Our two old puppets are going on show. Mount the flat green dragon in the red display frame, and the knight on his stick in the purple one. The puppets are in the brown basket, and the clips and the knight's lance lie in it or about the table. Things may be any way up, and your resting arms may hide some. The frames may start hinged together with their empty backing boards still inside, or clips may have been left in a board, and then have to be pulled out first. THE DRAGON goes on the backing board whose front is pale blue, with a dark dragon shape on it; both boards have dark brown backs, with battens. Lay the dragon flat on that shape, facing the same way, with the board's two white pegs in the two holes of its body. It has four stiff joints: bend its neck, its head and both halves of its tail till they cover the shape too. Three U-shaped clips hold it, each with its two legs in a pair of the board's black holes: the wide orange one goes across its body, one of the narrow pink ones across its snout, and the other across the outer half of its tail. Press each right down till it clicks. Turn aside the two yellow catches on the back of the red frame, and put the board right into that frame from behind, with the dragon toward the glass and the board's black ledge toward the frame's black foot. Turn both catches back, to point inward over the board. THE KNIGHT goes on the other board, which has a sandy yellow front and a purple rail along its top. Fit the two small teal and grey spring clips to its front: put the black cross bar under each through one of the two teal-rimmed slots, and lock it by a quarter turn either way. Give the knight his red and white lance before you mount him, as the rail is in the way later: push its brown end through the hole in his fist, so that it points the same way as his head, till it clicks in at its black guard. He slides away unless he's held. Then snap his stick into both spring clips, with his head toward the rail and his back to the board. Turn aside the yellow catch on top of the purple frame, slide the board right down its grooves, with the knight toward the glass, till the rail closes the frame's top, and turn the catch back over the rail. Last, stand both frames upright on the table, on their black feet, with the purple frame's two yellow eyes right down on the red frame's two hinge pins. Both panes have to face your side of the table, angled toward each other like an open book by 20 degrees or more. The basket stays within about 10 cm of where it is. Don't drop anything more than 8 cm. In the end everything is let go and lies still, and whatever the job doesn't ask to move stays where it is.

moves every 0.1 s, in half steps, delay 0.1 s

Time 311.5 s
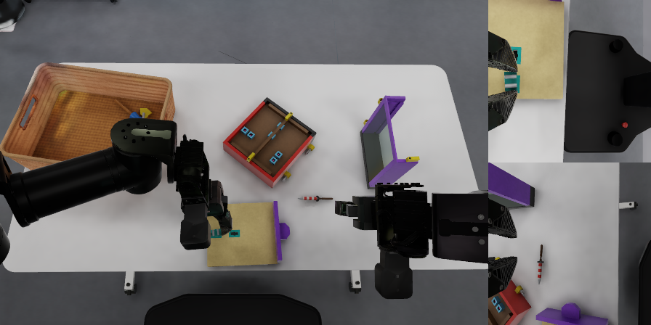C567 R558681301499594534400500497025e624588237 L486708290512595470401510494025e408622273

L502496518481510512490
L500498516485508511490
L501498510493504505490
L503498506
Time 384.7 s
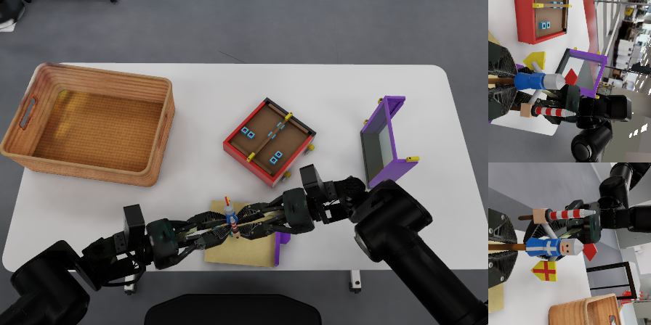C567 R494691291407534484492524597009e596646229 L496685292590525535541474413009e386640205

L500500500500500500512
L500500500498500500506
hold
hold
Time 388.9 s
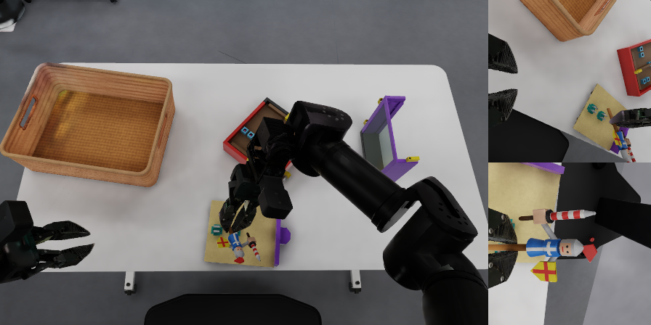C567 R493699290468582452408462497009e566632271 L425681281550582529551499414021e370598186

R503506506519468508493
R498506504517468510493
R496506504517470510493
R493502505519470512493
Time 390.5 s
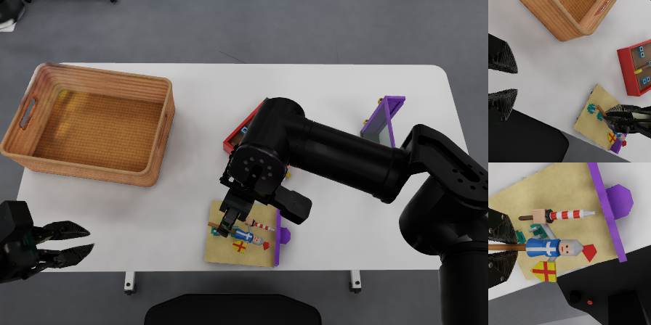C567 R490704292475594477468469410009e567615280 L425681281550582529551499414021e370598186

R504508496517468508492
R502506498515472508492e522470504
R504506498513478507492e520472504
R510504503508488503492
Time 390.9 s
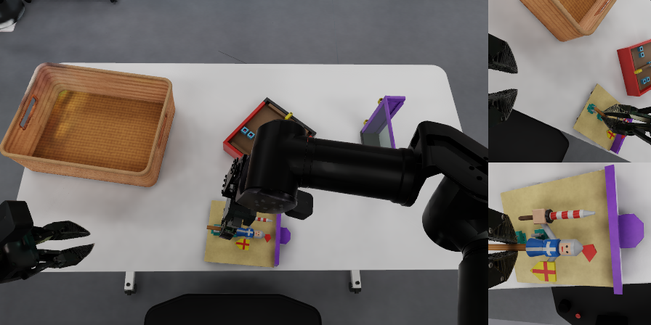C567 R490705292472595483490479403009e572610281 L425681281550582529551499414021e370598186

R508502499
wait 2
R504500502
R504500502
hold
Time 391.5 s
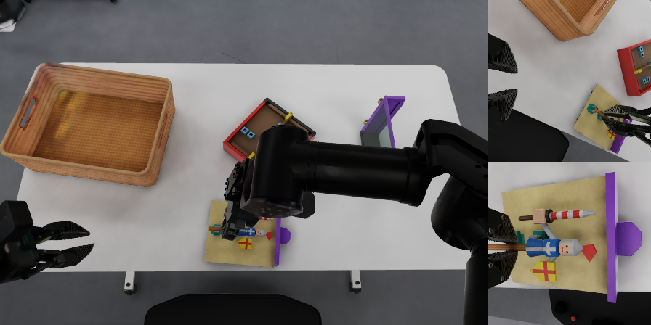C567 R491706292472595483493481402009e574609281 L425681281550582529551499414021e370598186

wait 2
R502506502
R502512504500500498492
R502510502
R500510500500500498492
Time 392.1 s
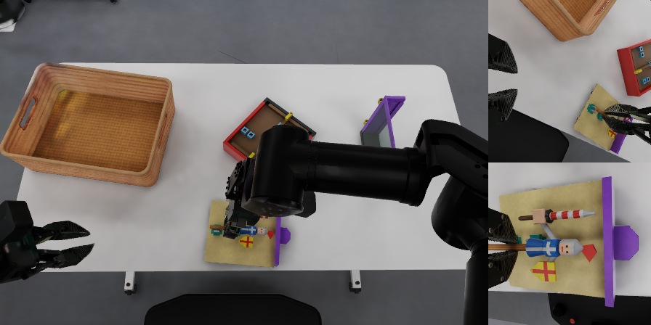C567 R491707293473595484493482402009e574609281 L425681281550582529551499414021e370598186

R502514500502500498492
R500512500
R498506496
R498502498
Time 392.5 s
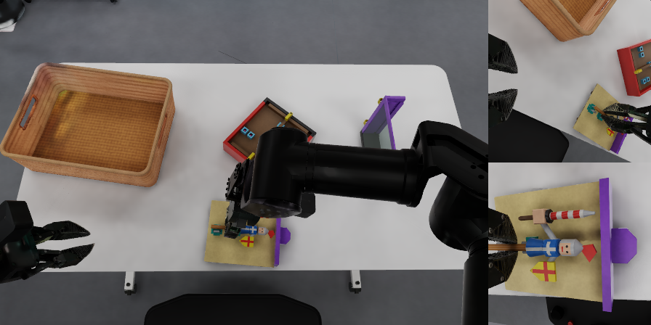C567 R492708293474595485492483402009e573609281 L425681281550582529551499414021e370598186

R498502498
R498502498
R498502498
R498502498
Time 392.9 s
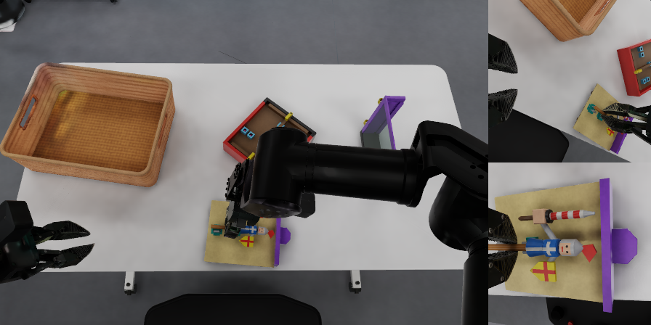C567 R492708293474595485492483402009e573609281 L425681281550582529551499414021e370598186

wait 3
R498504498
R498508496
R500510496
R502510498
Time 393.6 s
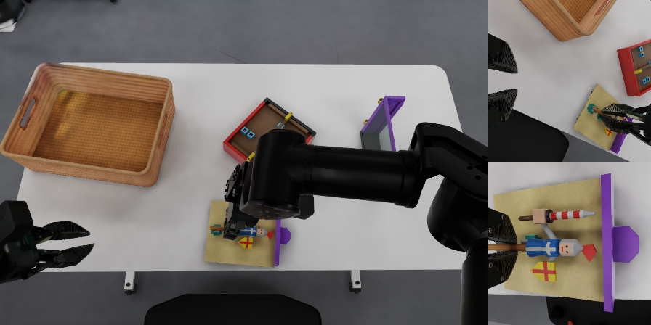C567 R491709292474595485493482402009e573610281 L425681281550582529551499414021e370598186

R504510498
R507510495
R507508495
R507506495
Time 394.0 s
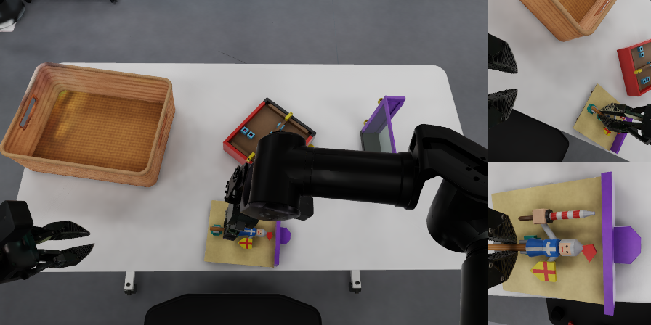C567 R491710293473595485493483402009e573611281 L425681281550582529551499414021e370598186

R506506497
R506506497
R507504495
R507504495
R506504497
R506504499
hold
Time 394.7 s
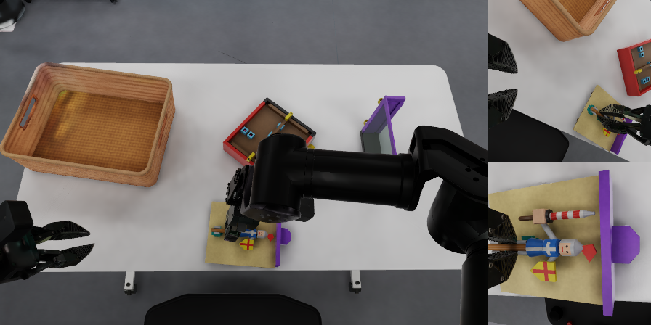C567 R492711292474595485493483402009e573611280 L425681281550582529551499414021e370598186

R498496502
R498496504
R498496504
R498498502
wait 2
R496502504
R493508505
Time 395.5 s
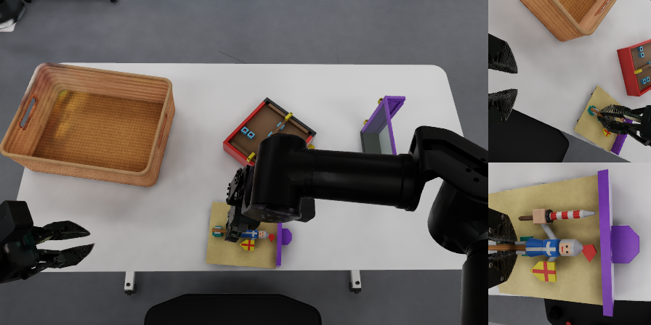C567 R492712292474595485493482402009e573611280 L425681281550582529551499414021e370598186

R494508503
R496504498
R498502496
hold
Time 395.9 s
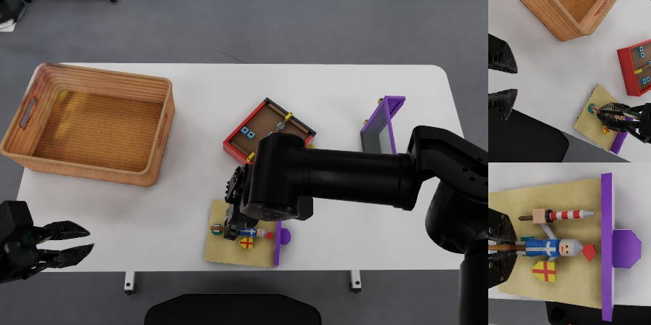C567 R491712293474595485492483402009e573611281 L425681281550582529551499414021e370598186

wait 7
R500500500
R500500500500500500514
R500500500500500500512
R500498500500500500510
hold
hold
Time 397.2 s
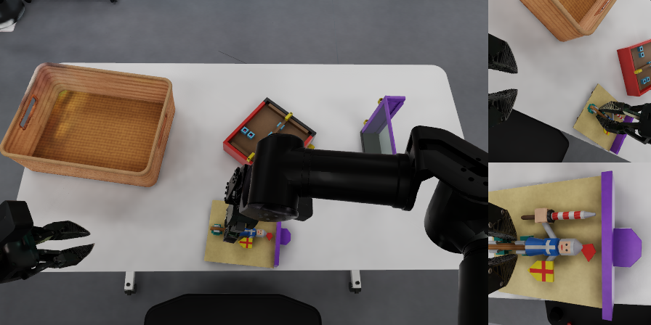C567 R491712293474595485493483402019e572611281 L425681281550582529551499414021e370598186

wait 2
R508472505
R515446508498502500500
R519436514492514501500
R519440510486524501500
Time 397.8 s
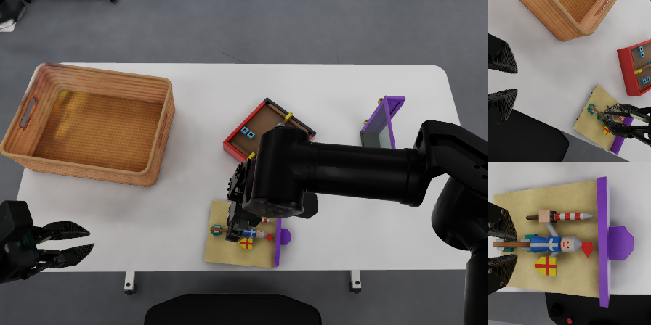C567 R493706292474595483491480402019e574609281 L425681281550582529551499414021e370598186

R521450510482530500540
R519454510480532500540
R519460508478532500534
R518464504478532500516e514478501
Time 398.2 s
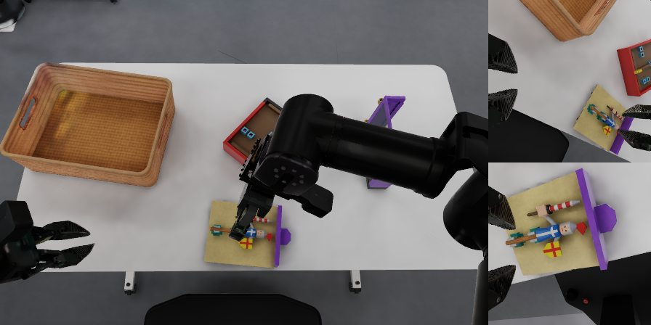C567 R497695292470592475472466410052e578606280 L425681281550582529551499414021e370598186

R521468506478532500506e516472502
R527472513480532498500
R527478509478532496500
R523480506478532498500
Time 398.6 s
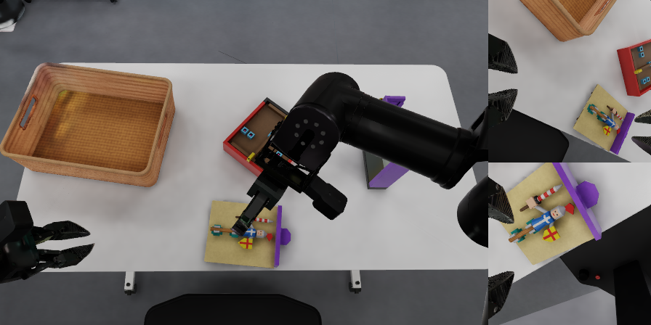C567 R500689291464587466453452426062e581603280 L425681281550582529551499414021e370598186

R521486506478534498500e521480496
R526492505478534498500e523478494
R529500507480532496500
R528502505478532498500
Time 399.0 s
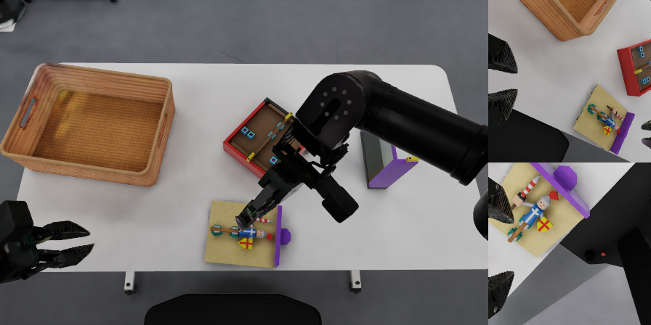C567 R504685291456581461438441448062e585601279 L425681281550582529551499414021e370598186

R526504505478532498500
R526506503478532498500
R526508501476532498500
R528508501476532498500e521494490
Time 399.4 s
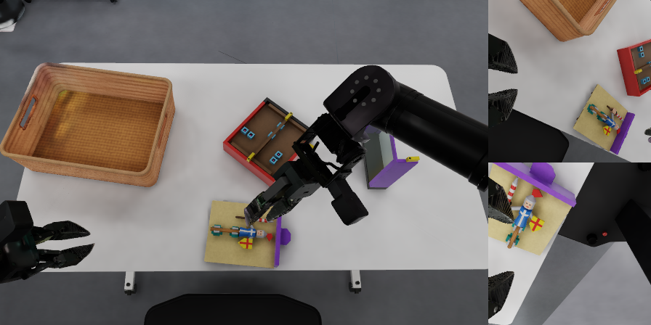C567 R507684291447574459429435473062e589601277 L425681281550582529551499414021e370598186

R528508501476532498500e523494488
R528504501478532496500
R528506503478532496500
R528504499476530498500
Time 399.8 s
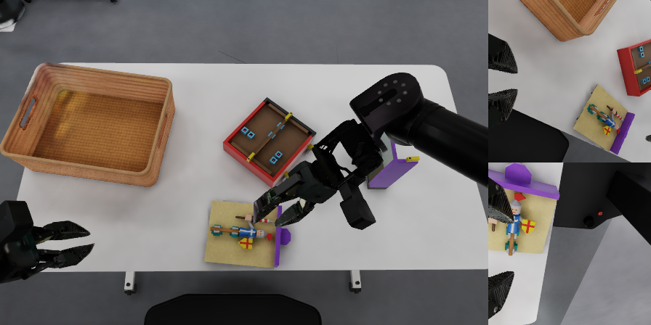C567 R511685290438567460426433501062e594601274 L425681281550582529551499414021e370598186

R526506501476530498500
R526508501478532496500
R528506499478532496500
R527504495476530498500
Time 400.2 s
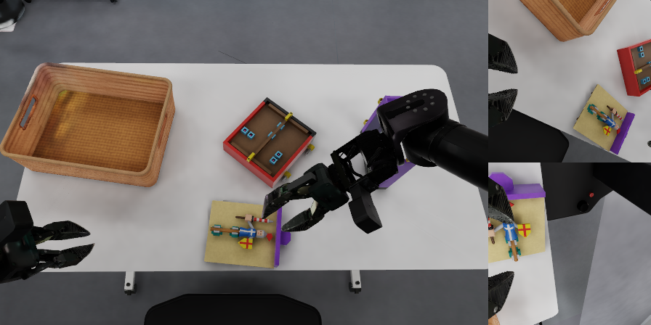C567 R515685291430561464429436529062e599601270 L425681281550582529551499414021e370598186

R524504496476530498500
R524504496476530498500
R526504497476530498500
R524504496476530498500
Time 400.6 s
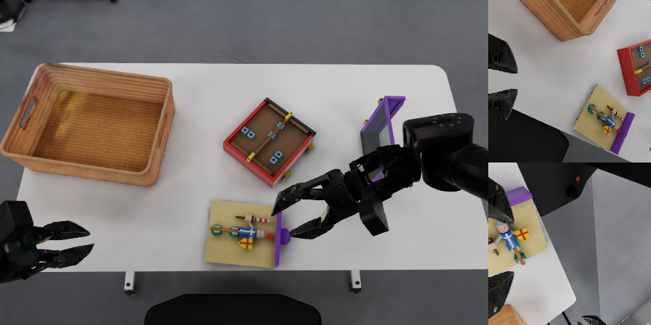C567 R519685290423556470438444555062e605600264 L425681281550582529551499414021e370598186

R524506496476532498500e536502457
R525506494478532498500e537504453
R523510492476530500500
R521514494476530500500
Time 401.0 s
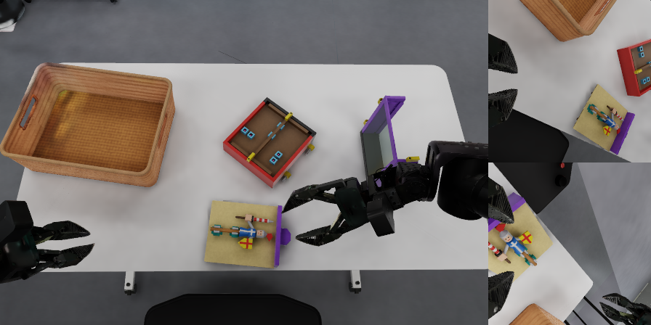C567 R523685291417552479453455576062e612600256 L425681281550582529551499414021e370598186

R523526492476530498500
R523528490476530500500
R521534492476530500500
R523542494474532497500
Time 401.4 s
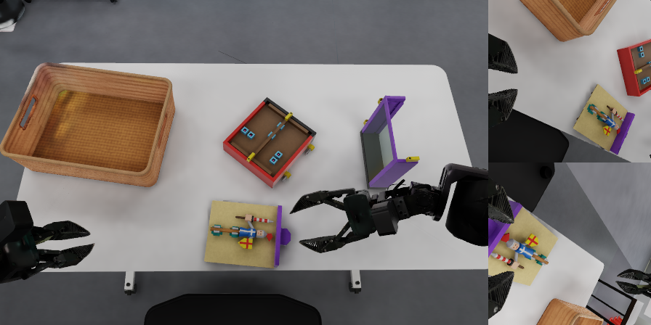C567 R527689290414550489471469591062e616601251 L425681281550582529551499414021e370598186

R523548492474532497500
R521548492478528500500
R515532491486518501500
R515530493488516499500e506514484
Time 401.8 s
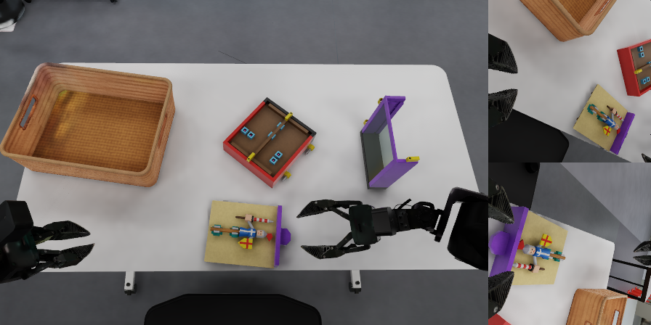C567 R531697290413549499490484598062e617603247 L425681281550582529551499414021e370598186

R512528499486516499500
R512528497486516499500
R510522499490512499500
R506514497494508499500
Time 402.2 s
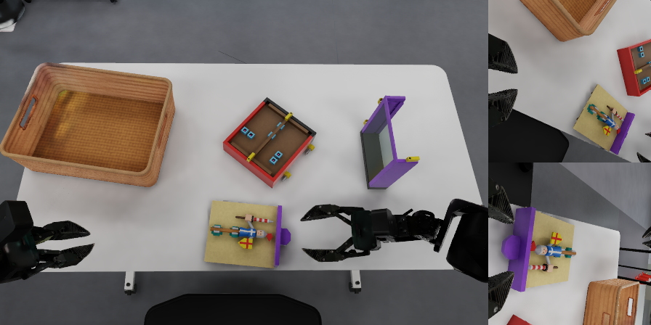C567 R533702290413549504501493600062e618605245 L425681281550582529551499414021e370598186

R508514497496506498500
R508514499494508499500
R508518497492510499500
R511520495492508499500
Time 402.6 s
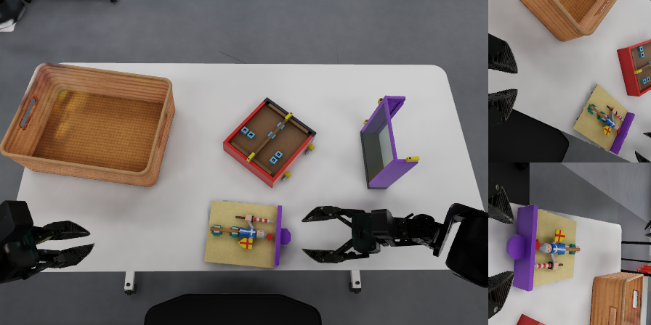C567 R534705290414550507506496600062e618606245 L425681281550582529551499414021e370598186

R508516497494508499500
R504510496
R500506496
hold
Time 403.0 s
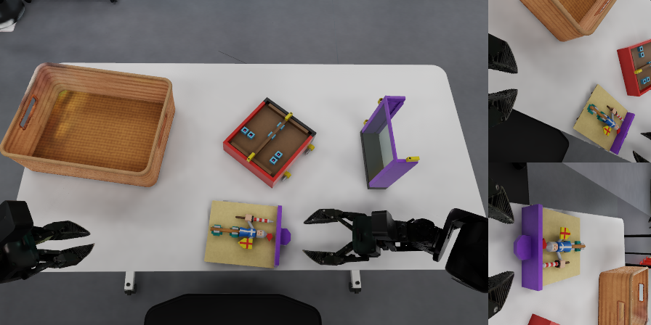C567 R535707290414550509510499599062e617607245 L425681281550582529551499414021e370598186

R502502498
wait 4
R486510503500498500495
R469518505498498500495
R464520502
R480510502
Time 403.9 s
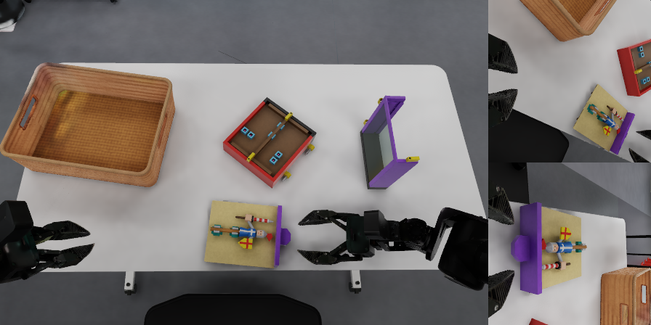C567 R531709290414551508510500600058e616609247 L425681281550582529551499414021e370598186

R484508500
R481510504
R480508502
R484508502
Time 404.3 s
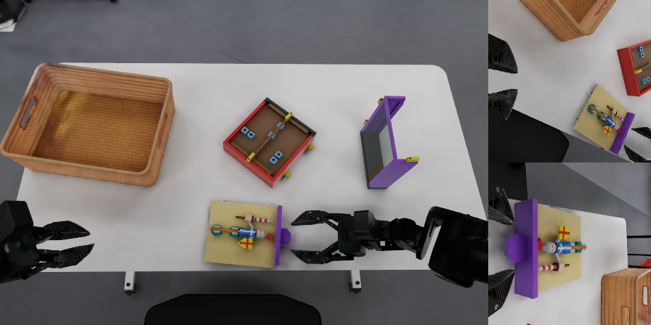C567 R528711290414551508510501600058e614610249 L425681281550582529551499414021e370598186

R490504503
R488504503
R488506503
R484508500
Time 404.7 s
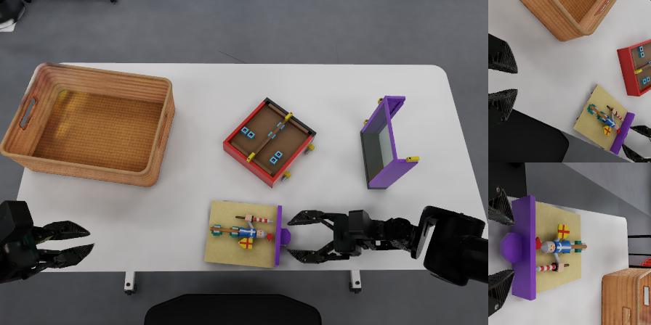C567 R526712290414551508510501600058e613611250 L425681281550582529551499414021e370598186

R488506501
R494502501500498502460
R498500502500498502460
R498500500500498500460
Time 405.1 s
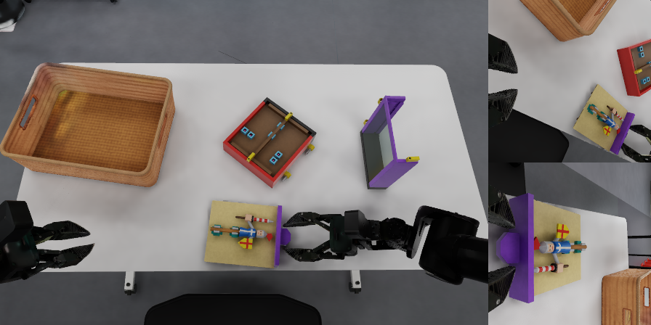C567 R524714291414550508509501600045e612613251 L425681281550582529551499414021e370598186

R496498500500500500462
R496500500500500500462
R498500500500500500462
hold
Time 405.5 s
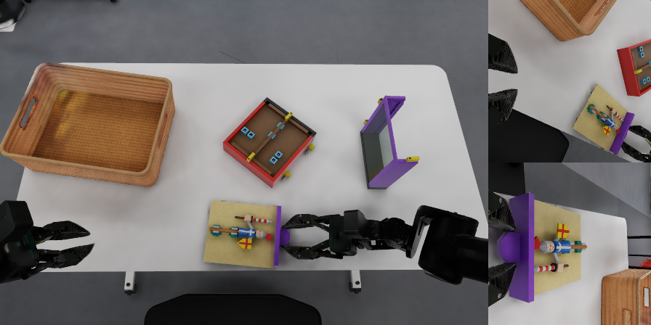C567 R524714290414550507509501600040e612612250 L425681281550582529551499414021e370598186

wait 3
R500470500
R500440500
R507406511502498496490
R511392515501498492490
R510378521503500492490
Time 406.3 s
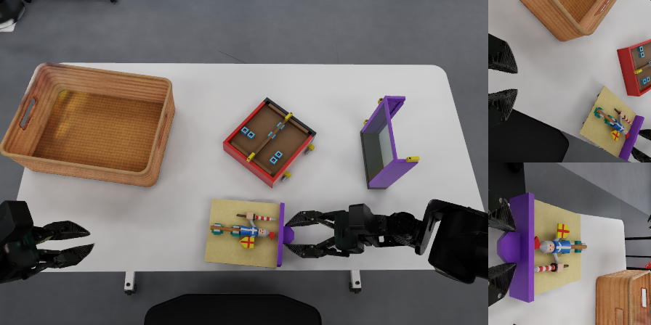C567 R526702290416554506509502600040e618604246 L425681281550582529551499414021e370598186

R510374521503500492490e538448425
R512374521503500492490e532462425
R510370525505500492490
R510372523505498492490
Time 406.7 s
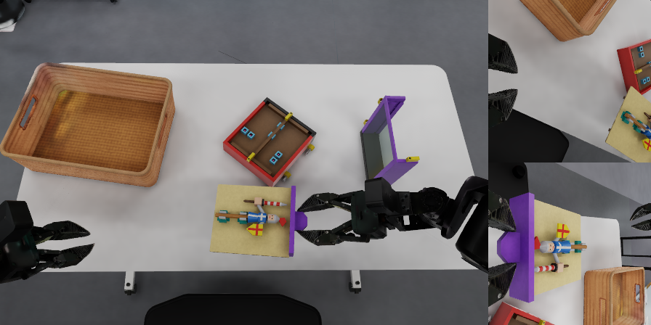C567 R529680293421560506509502600040e625593233 L425681281550582529551499414021e370598186

R510372523503498490490
R512374523503500490490
R512372521505500490490
R516376522505500488490
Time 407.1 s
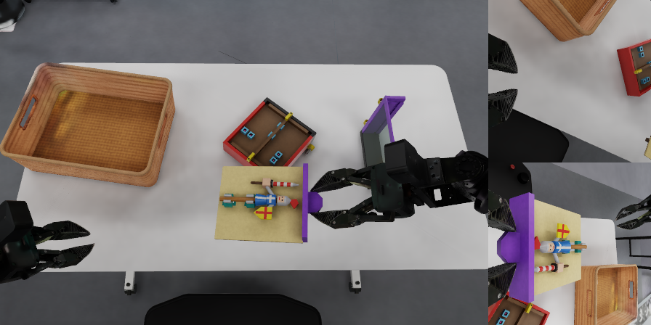C567 R532656296426567505508502600040e627587226 L425681281550582529551499414021e370598186

R514376522505498488490
R521380526504498484490
R527384533504498480490
R538414544505498474490
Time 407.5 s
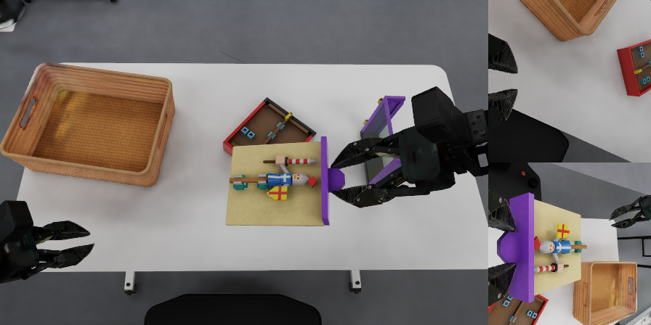C567 R537634300434575504508502600040e626582228 L425681281550582529551499414021e370598186

R544444547503498468490
R531472533502500478490e486486541
R533482535502498476490e484492543
R548496541499498468490
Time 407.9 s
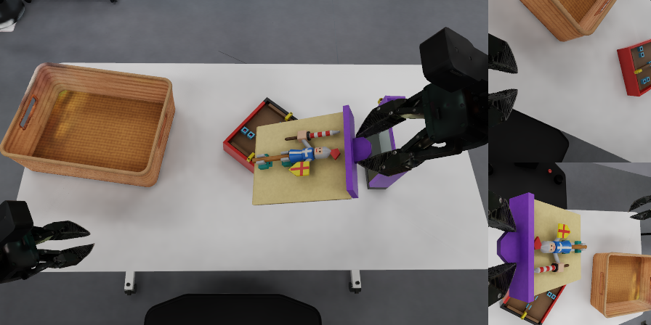C567 R545624308449586504507499600040e622575237 L425681281550582529551499414021e370598186

R551496547498498464490
R553496548498498464490
R555498548498498462490
R555498548500498462490
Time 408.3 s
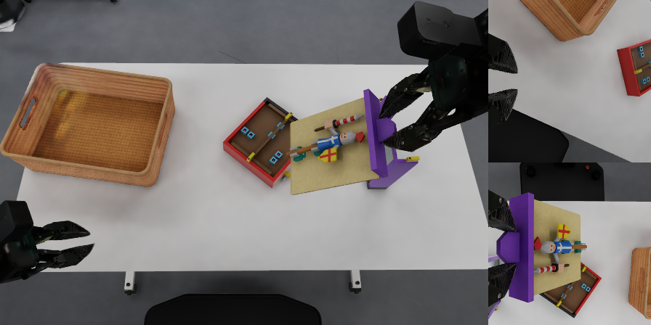C567 R557624317474597502504499600040e617570247 L425681281550582529551499414021e370598186

R555500548500498462490
R558500546498500462490
R558500546498500462490
R558498546498498462490
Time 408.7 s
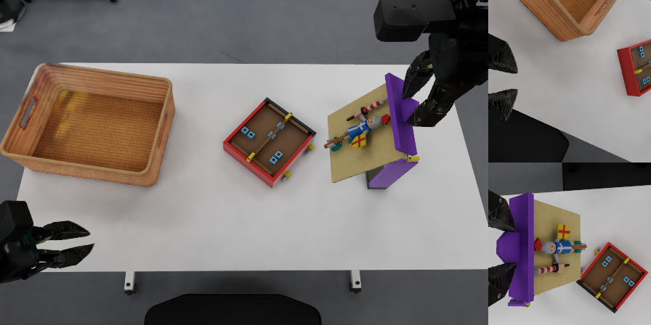C567 R568624327502600502503498600040e609564256 L425681281550582529551499414021e370598186

R558498546498498462490
R556498546498500464490e449458529
R535498528498500478490e462460514
R534494524500500480490
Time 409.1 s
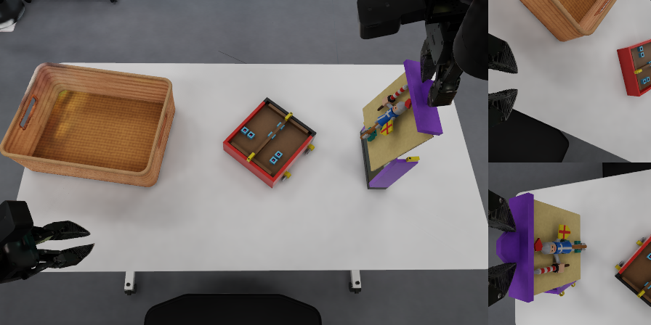C567 R579625335527596500501500600040e600558262 L425681281550582529551499414021e370598186

R536496526500500478490
R532498523500500480490
R526500519500500484490e469476511
R515502510499500492490e474474503
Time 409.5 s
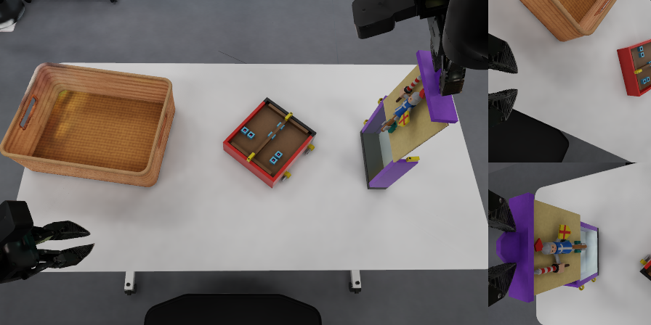C567 R585624340539592500501499600040e595554265 L425681281550582529551499414021e370598186

R515494508499500492490
R515494512501500490490
R515496512501500490490
R513498509499500492490
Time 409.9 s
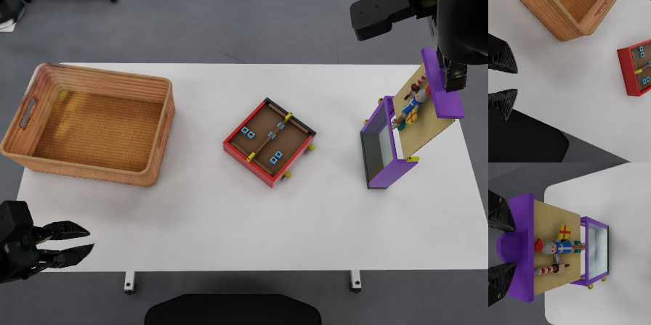C567 R587624342545589501500499600040e591551266 L425681281550582529551499414021e370598186

R513500509499500492490e475484506
R513502509499500492490e471480505
R513494507501500492490
R508496503
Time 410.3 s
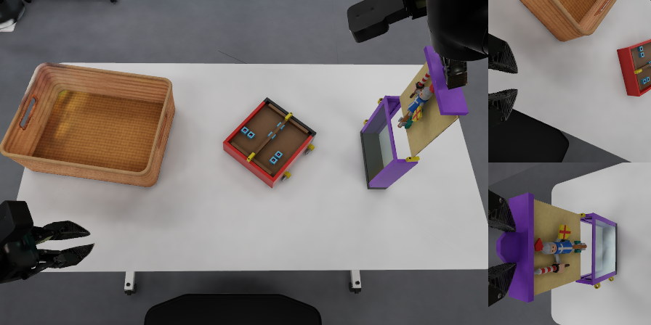C567 R590624344550587500500500600040e587549268 L425681281550582529551499414021e370598186

hold
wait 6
R501502506500502500490
R501506510502504500490
R501514506
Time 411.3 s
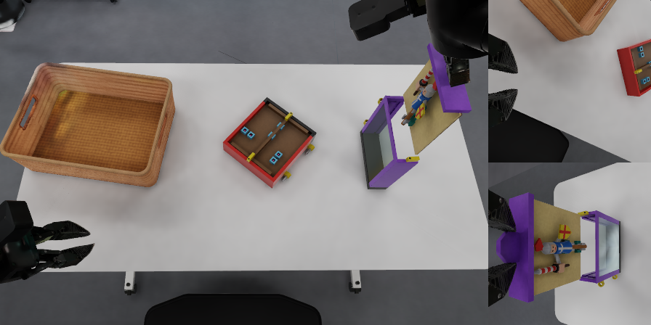C567 R590624345551586500501499600040e586549268 L425681281550582529551499414021e370598186

R498518500
R498514498
R498510498e492494501
R498506498e492492499
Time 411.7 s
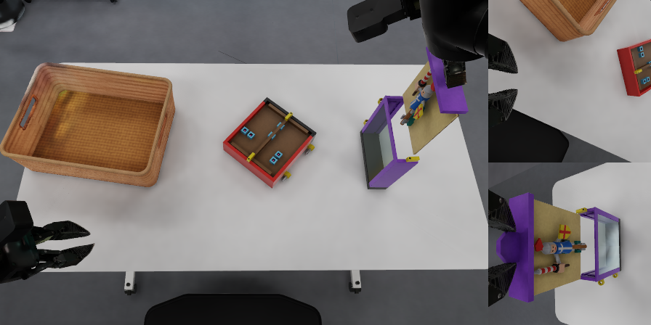C567 R590626345551586500502499600040e585550269 L425681281550582529551499414021e370598186

hold
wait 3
R500506498
R500512496498500502490
R498516498
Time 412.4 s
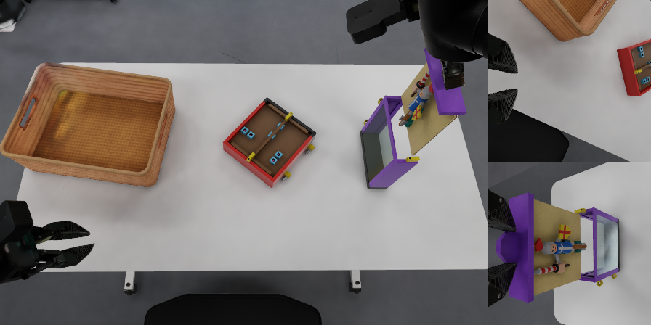C567 R590626345551586500502499600040e584549269 L425681281550582529551499414021e370598186

R500518498
R500512498
R500506498
hold
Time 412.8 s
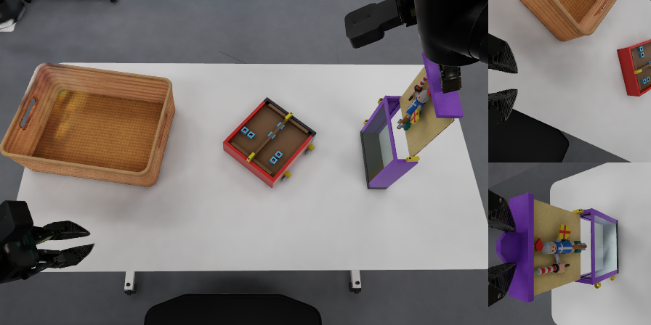C567 R590629345550586500501500600040e585550269 L425681281550582529551499414021e370598186

hold
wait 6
R498506500
R498510500
R498514502
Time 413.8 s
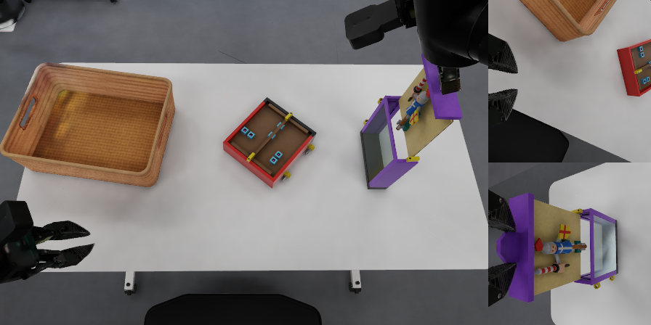C567 R590630345550587499502500600040e585550270 L425681281550582529551499414021e370598186

R498512502
R500512500
R500512500
R498508500
